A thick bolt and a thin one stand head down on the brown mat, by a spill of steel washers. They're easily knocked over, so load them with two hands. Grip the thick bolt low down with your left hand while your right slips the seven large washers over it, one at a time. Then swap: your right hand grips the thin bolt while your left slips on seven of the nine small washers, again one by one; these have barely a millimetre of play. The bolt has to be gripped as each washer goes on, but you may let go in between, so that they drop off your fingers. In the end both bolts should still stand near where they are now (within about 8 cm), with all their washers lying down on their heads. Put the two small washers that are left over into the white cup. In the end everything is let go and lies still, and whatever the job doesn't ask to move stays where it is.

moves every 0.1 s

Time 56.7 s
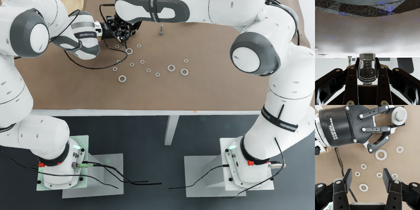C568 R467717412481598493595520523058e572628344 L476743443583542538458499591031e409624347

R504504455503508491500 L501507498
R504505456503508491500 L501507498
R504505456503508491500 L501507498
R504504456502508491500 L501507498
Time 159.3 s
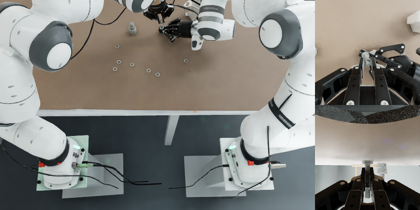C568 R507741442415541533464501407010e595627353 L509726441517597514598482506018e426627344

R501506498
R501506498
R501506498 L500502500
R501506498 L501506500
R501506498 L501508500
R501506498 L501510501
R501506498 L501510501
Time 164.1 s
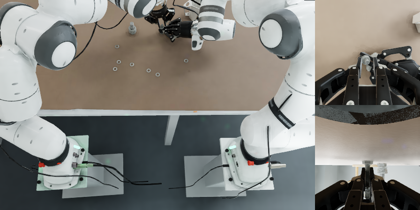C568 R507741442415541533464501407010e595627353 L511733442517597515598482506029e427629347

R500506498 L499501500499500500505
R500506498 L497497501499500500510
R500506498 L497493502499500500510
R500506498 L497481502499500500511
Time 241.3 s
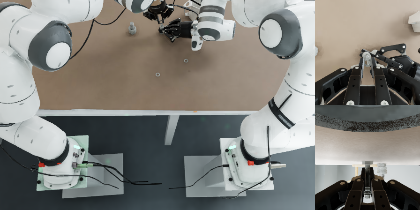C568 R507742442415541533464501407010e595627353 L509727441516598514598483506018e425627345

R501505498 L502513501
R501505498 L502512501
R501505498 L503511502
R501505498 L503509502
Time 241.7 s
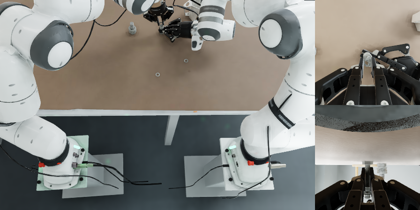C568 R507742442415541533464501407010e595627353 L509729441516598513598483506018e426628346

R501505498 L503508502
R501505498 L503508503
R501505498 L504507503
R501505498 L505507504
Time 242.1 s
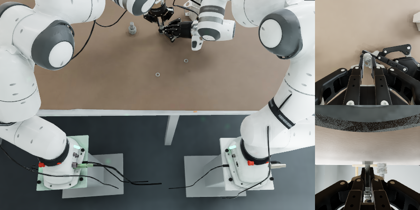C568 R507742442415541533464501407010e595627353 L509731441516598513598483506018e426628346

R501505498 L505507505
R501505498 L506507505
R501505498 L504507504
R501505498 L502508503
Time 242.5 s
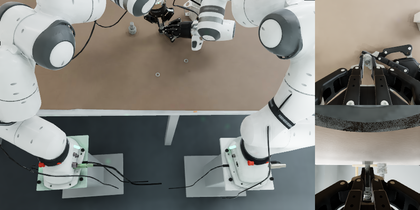C568 R507742442415541533464501407010e595627353 L509732441516598514598483506018e426629346

R501505498 L502507502
R501505498 L502507502
R501505498 L502507502
R501505498 L502507502
R501505498 L502507502
R501505498 L502507502
R501505498 L501507501
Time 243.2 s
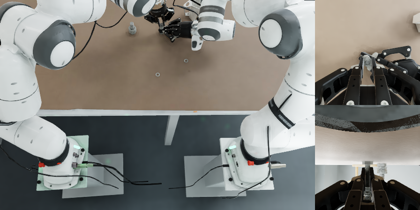C568 R507742442415541533464501407010e595627353 L510733442517598514598482506018e427629347

R501505498 L500506500
R501505498
R501505498
R501505498
R501505498
R501505498
R501505498
R501505498
R501505498
R501505498
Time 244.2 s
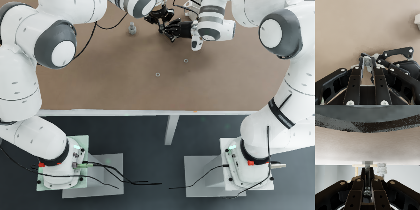C568 R507742442415541533464501407010e595627353 L510734442517598514598482506018e427630347

R501505498
R501505498 L499498499500500500514
R501505498 L499498499499500500513
R501505498 L499498499499500500513
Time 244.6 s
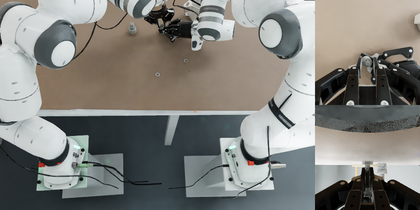C568 R507742442415541533464501407010e595627353 L510734442517597515598482506029e427629347

R501505498 L499498499499500500505
R500501500 L499494499499500500540
R499496501 L499490499499500500540
R499493501499499499528 L497480499499500500540
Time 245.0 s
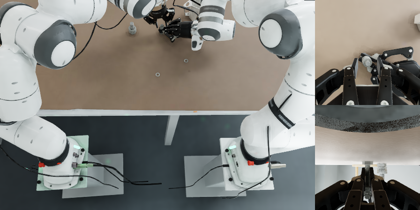C568 R507742442415541533464501407010e595627353 L510733442517597515598482506047e427629347

R499490501499499499528 L495470499499500500540
R499489501499499499528 L480468497498500501534
R499487502499499499515 L467470494496500503521
R499485503 L465477493496500503508
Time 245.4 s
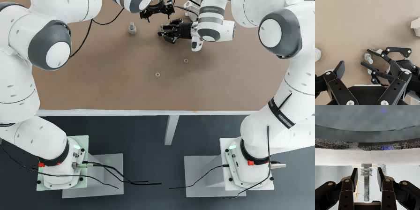C568 R507743442415541533464500407038e595628354 L506726444516597516598483508087e424627344

R501483502 L459483490495501503500
R504482501 L456486487494502502500
R506481500 L455488486494503502500
R511478498 L453486485494503502500
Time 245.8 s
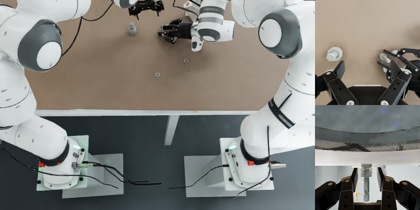C568 R508743442415541533464500407038e595628353 L493723444512598514599487509087e420623341

R517475496 L452485484494503502500
R520472495 L455485484494503501500
R522467493 L455485483494503501500
R522462491 L455485483494503501500
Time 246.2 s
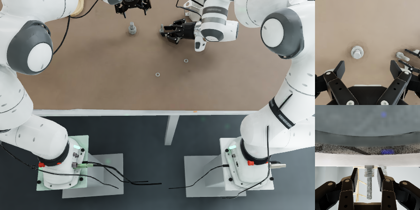C568 R512743442416542533464501407038e597627352 L479720443508599512599491509087e415620336

R521460489 L457485483494503501500
R519454488 L457485484494503501500
R517450488 L457485484493503501500
R515449489 L459485484494503500500
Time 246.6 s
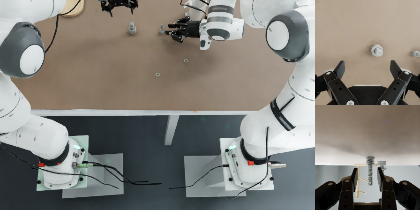C568 R516738440415542533464501407038e598623347 L464717441504599509599495510087e412617332

R513453487500498500500 L459485484494503500500
R512458486500497499500 L458485484494503500500
R511463485500497499500 L460485484494503500500
R510468485502492496500 L460485484494503500500
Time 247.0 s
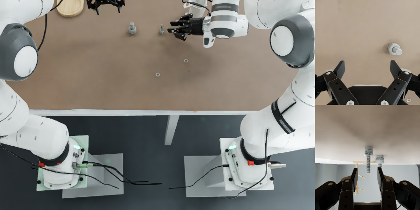C568 R518732439415543532465502406038e598620342 L452714440501600507599498510087e409615328

R510472485504488493500 L459485484494503500500
R509474487504488493500 L467487485494503499500
R509475487505486492500 L470487486495503499500
R509476486506484491500 L472488486495503499500
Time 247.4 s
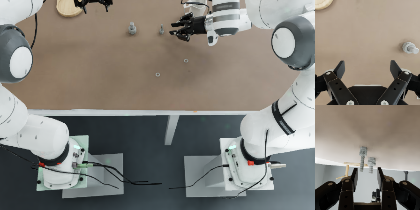C568 R520732435415548522480510402038e598618340 L438711439499600503599501511087e406614325

R510477485507482489500 L479489487495503499500
R510476486508481488500 L484491488496503499500
R509476487508481488500 L493492489497504498500
R509477488509481488500 L498494489497504498500
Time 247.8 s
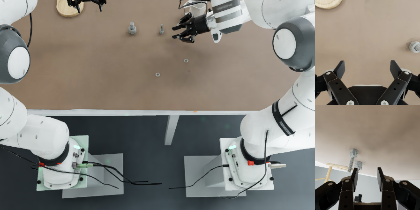C568 R522733429418557509503520402038e599618338 L433710438498600502599502511087e405614324

R509478488509481487500 L501495489497504498500
R510479488509481487500 L501495490497503498500
R509479488510480486500 L501495490497503498500
R509480488510480486500 L502494491497503498500
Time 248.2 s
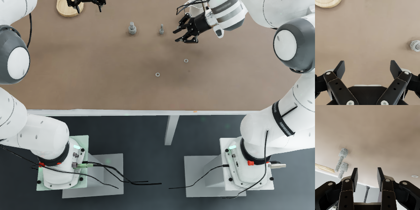C568 R525734425425566497526526407038e598617337 L433710437498600501600502510087e405614323

R509480488511480486500 L502495492498503498500
R509480488511480486500 L503496495498502498500
R510480488512480486500 L502498497
R511480488512480486500
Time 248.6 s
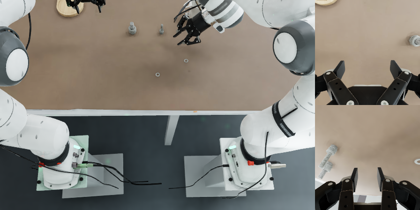C568 R526735421435575489549530418038e597616336 L433708436499600500600501507087e405613322

R511481488512480486500
R511481488512480486500
R512481489512480486500
R512481489512480486500
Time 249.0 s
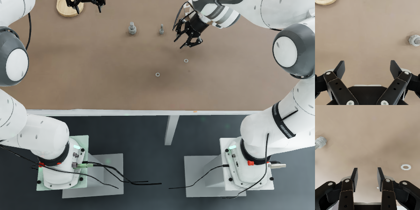C568 R528736416448584484569530434038e596616333 L433708435500600499600500508087e405613322

R513481488512480485500
R513481488513480485500
R513481488513480485500
R513481487513480485500
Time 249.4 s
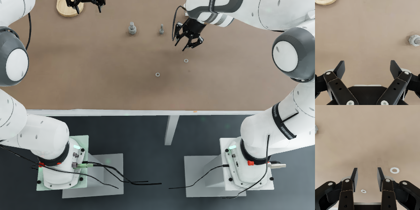C568 R530737413462591482585526454038e595615331 L433708435500600499600500508087e405613322

R515482486513480485500
R516483485514480485500
R517483485514481485500
R517483486515481485500
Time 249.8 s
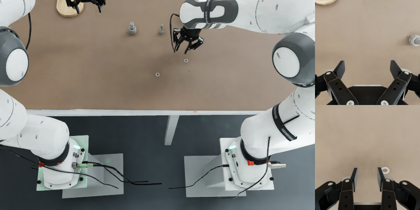C568 R532738408477596483595518477038e594614328 L433708435500600499600500508087e405613322

R516483488516481485500
R516484490516481485500
R514486492517482486500
R514488494517482486500
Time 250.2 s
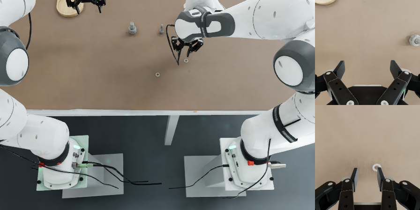C568 R534739404493599489600507499038e593613324 L433709435500600499600500507087e405613322

R513492496514488490500
R513496497511494494500 L500499502
R512499500510499496500 L500499502
R512500504509500497500 L500499502
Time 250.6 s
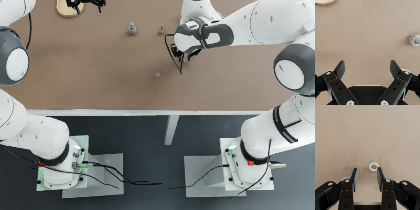C568 R536744401498600493600502509038e592613323 L433709435500600499600500507087e405613322

R509497506508501498500 L500499502
R507496507508502498500 L500499502
R506495509508502498500
R505493510507502498500
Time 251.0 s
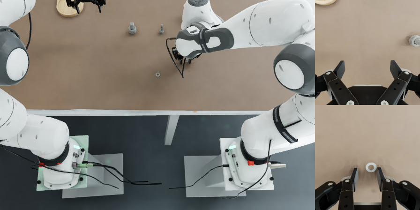C568 R537746400499600494599502510038e592613323 L433708436500600499600500508087e405613322

R504494510507502498500
R503495511507503498500
R503497510507503498500
R503498509506503499500
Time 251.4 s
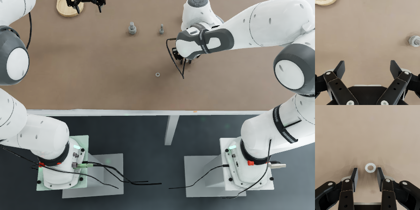C568 R537747400499600495599502511038e592613323 L433709436500600499600500508087e405614323

R503499509506503499500
R503500508506503499500
R504501508506503499500
R504502508506503499500
R504502508506503499500
R504502508506503499500
R504502508506504499500
R504502508506504499500
R504502508506504499500
R504502508506504499500
R504502508506504499500
R504502508506504499500
R504502508506504499500
R504502508506504499500
R504502508506504499500
R504502507506504499500
R504502507506504499500
R504500507506504499500
R504499507506504499500
R504499507506504499462
R504499507506504499462
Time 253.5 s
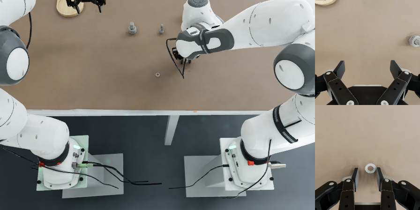C568 R537746400499600495599501511027e592613323 L433709436500600499600500508087e405614323

R504499507505504499465
R503499505505504499482
R503499505504503499483
R503499505504503499483
R503495504504503499490
R503492504504503498490
R504481507504503498490
R504470509504503498490
R507461522504503498490
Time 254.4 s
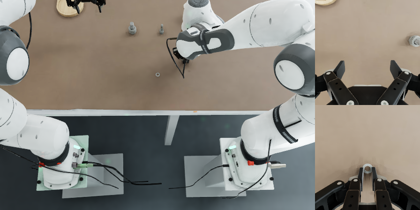C568 R537746401499600496599502511018e592613323 L433709436500600499600500508087e405614323

R510451535504503498490
R514447546504503498490
R516449552504502498490
R516454551503502498490
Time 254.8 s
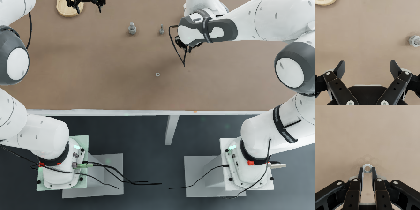C568 R540737411499600498600502509018e593613324 L433709436500600499600500508087e405614323

R514459551503501498490
R512463552
R511467552
R510467553
